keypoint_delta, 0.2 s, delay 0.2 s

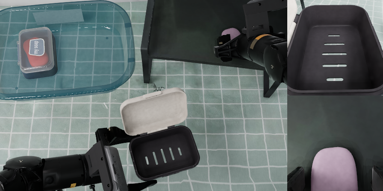R 203 724 430, -15 78 61, 97 0 24, 64. L -1 735 165, 88 41 23, 26 -1 -97, 85. Camera 890, 0 93 38, 100 0 0

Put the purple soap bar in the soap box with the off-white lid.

R500501500504499500495499498 L500500500489500540511499461
